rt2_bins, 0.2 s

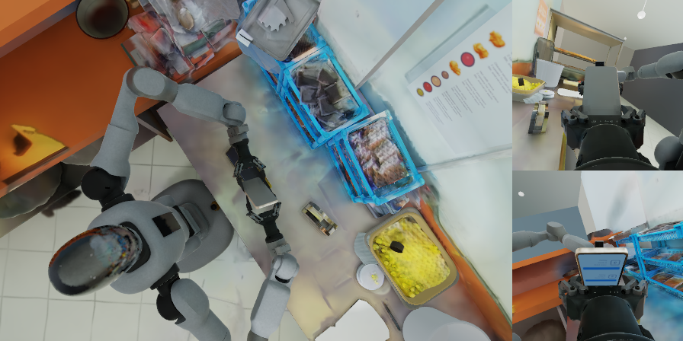R 398 -81 272, 26 97 -2, 92 -26 -29, 93. L 396 -59 250, -29 -96 -7, -92 25 29, 87. Camera 386 -86 1460, 4 7 -100, 83 -56 0

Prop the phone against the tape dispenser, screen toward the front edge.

0 128 128 128 127 127 128 79 128 128 128 128 128 128 80
